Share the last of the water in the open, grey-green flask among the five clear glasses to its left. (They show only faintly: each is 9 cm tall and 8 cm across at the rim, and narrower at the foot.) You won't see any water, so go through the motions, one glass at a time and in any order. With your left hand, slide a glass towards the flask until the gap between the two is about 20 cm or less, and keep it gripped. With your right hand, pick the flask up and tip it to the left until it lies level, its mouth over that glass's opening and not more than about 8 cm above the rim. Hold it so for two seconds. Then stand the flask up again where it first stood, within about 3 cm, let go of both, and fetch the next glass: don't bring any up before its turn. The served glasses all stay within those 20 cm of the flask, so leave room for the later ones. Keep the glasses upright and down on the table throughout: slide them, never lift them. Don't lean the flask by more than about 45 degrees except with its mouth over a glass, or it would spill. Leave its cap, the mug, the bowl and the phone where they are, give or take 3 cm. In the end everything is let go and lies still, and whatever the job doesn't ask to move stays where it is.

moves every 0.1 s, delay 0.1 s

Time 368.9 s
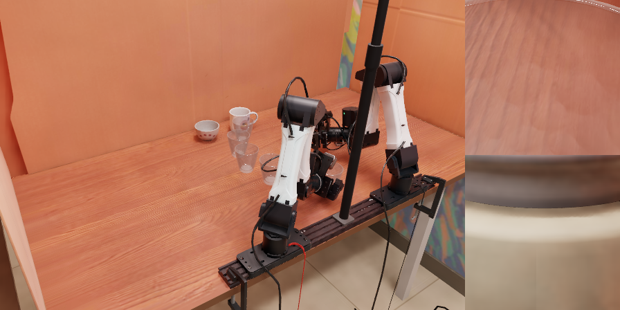C531 R564674578406513530531500595090 L580686518567539563569497428091

R502505499 L497493502504499501500
R502505499 L497493502504499501500
R501504499 L497493502504499501500
R501503500 L498493502503498500500
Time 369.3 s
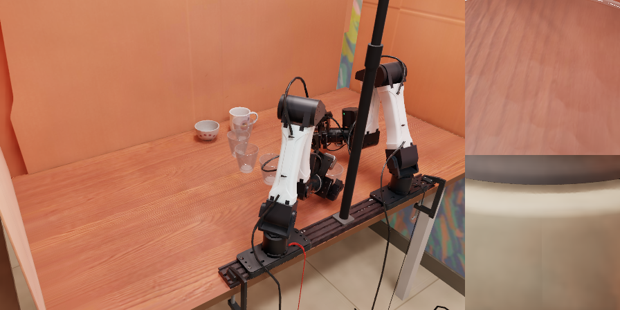C531 R564675578406514530531501595091 L580686518567539563569497427091

L498495502502498500500
L498497501
hold
hold
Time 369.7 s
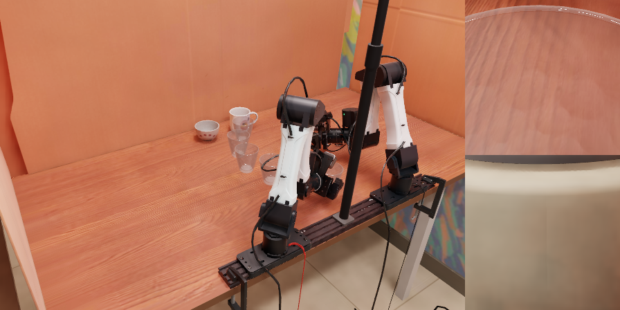C531 R564675578406515530531501595091 L579684518567538564570499428091

hold
R509498498 L496497496
R517496495500500499500 L491494491499500501500
R526490492500500498500 L486490486
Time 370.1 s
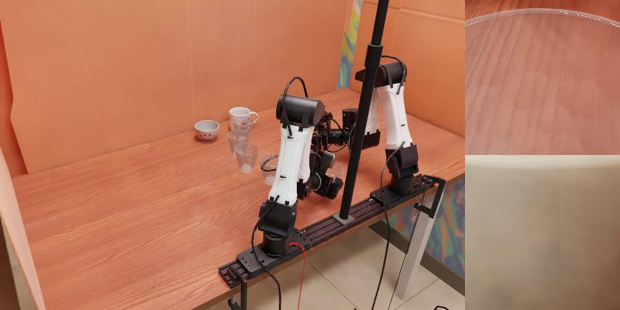C531 R564676577406515530531502595091 L579684518566538565570499429091

R533479493504499499500 L482488483498501502500
R534470492507498500500 L480486482498501502500
R532472490508496500500 L483484483
R522476491509495500500 L489488488500502500500
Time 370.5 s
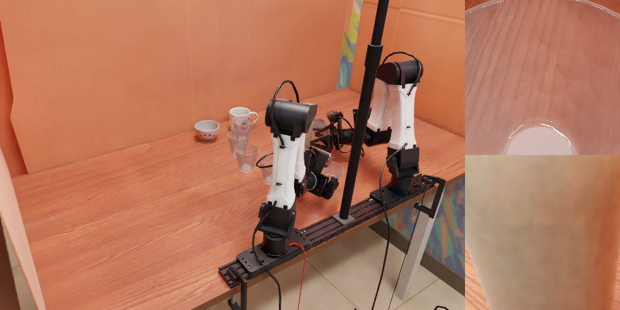C531 R575677574408523532534508594091 L573680512564541564571499429091

R517477493510495501500 L490493488498502501500
R516480493508495501500 L491495488497502501500
R516481493507496501500 L491492490
R513481495508496501500 L493494492
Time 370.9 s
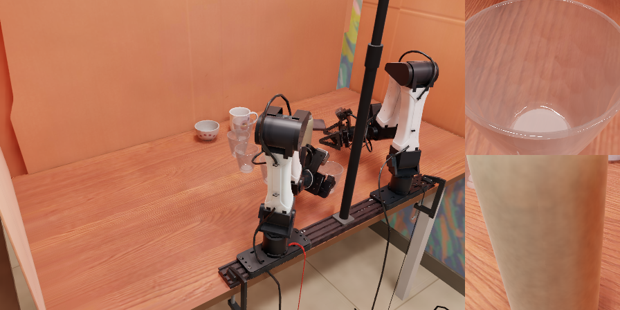C531 R582673572408525531534508594091 L569676508564542564571500429091

R507483496509496501500 L494497492
R503486498509497502500 L495499492498502501500
R502487500507497502500 L495499492498502501500
R502490500505498502500 L495498493
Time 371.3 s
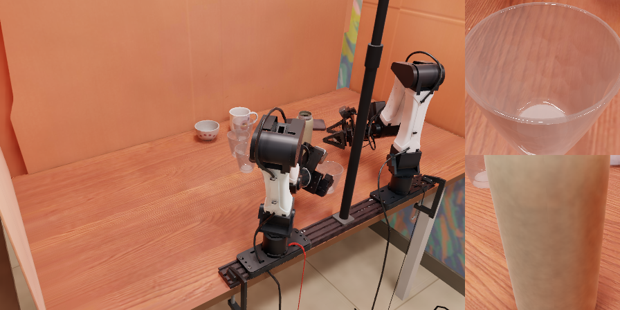C531 R585671571408524530532505595091 L567673506564542564571500429091

R502490500505498502500 L495498493
R502489501505499502500 L496499494498502500500
R501490501505499501500 L498501496497502500500
R500494501503499501500 L500503497497502500500
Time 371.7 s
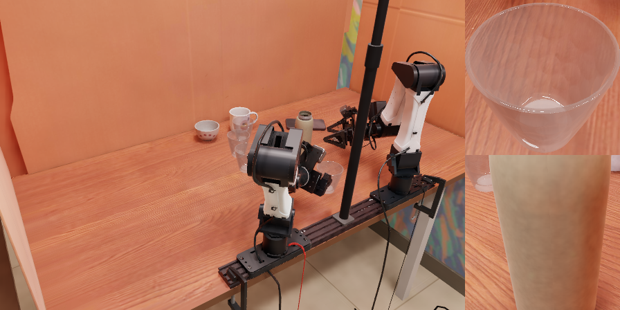C531 R585669570407523530531503595091 L565671504564543564570501429091

R500497501 L500502498
hold
hold
hold
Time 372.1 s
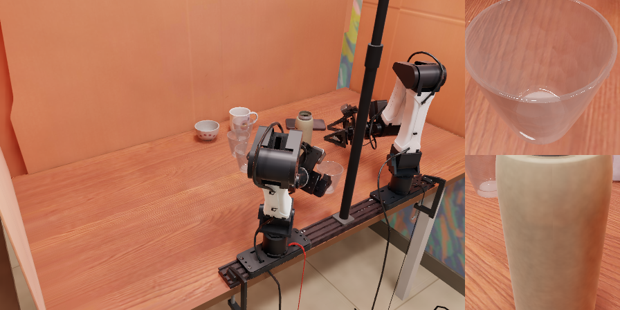C531 R585668570407521529530502595091 L565672504564544563570500429091

hold
hold
L501499502
L501499502
